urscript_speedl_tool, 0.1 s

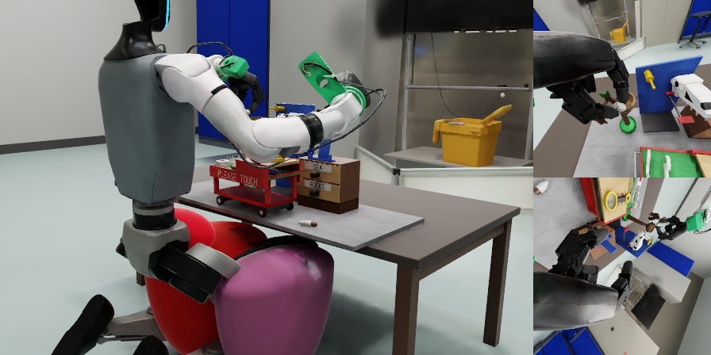R 115 62 1127, -52 41 75, 35 -70 62, 60, tips -1 50 135, -3 119 128, -42 41 60. L -58 108 1426, 3 99 -15, -96 -1 -28, 15, tips 6 -76 127, 2 -99 124, -42 -40 59. Camera 352, 0 20 98, 100 0 0

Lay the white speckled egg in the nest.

speedl(in_tool([0.000, 0.000, 0.000, 0.00, 0.00, 0.00]), a=5) # right
rq_move(78) # right
set_thumb([0.000, 0.000, 0.000]) # right
set_index([0.000, 0.000, 0.000]) # right
set_middle([0.000, 0.000, 0.000]) # right
speedl(in_tool([-0.004, -0.030, -0.009, -0.04, 0.03, 0.10]), a=5) # left
rq_move(241) # left
set_thumb([0.000, 0.000, 0.000]) # left
set_index([0.000, 0.000, 0.000]) # left
set_middle([0.000, 0.000, 0.000]) # left
